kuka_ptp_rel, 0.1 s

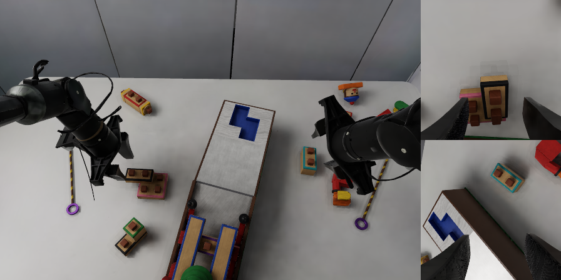R joints 26 72 -50 -11 45 98, 285 -205 197, 48 9 -87, -80 -37 -48, 50. L joints -7 107 -63 -22 52 -80, 320 206 69, -2 -26 -97, 100 -4 -1, 49. Camera -35 5 665, 58 1 -81, 1 -100 0

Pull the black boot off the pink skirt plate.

R: GRIP(49.4)
L: PTP_REL {A1 -0.52, A2 0.86, A3 0.61, A4 -0.54, A5 -1.72, A6 0.32}
L: GRIP(49.6)
